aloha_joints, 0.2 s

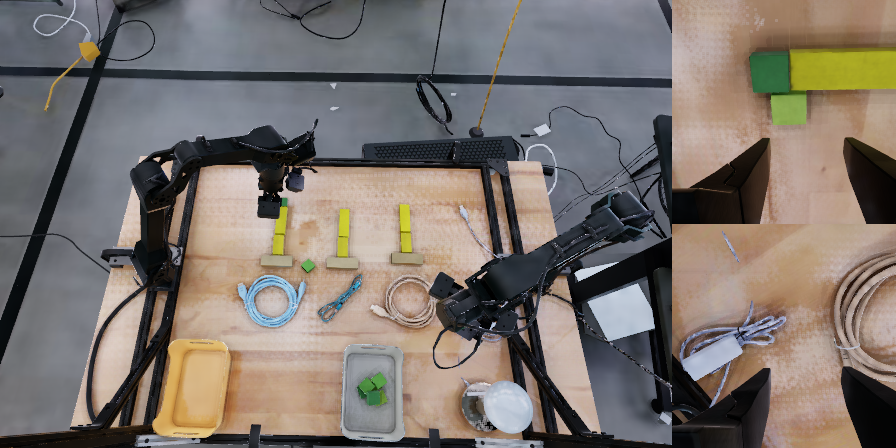R joints 29 75 55 -69 0 -31, -95 -277 128, 0 1 -100, 48 88 1, 37. L joints 37 115 85 -68 -6 36, 209 190 76, 0 15 -99, -100 0 0, 37. Camera -298 11 1043, 41 0 -91, 2 -100 1
[0.638, 2.003, 1.483, -1.179, -0.100, 0.626, 0.46, 0.514, 1.305, 0.960, -1.204, 0.007, -0.537, 0.46]

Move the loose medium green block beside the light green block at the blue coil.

[0.614, 2.001, 1.479, -1.165, -0.086, 0.648, 0.46, 0.514, 1.305, 0.960, -1.204, 0.007, -0.537, 0.46]
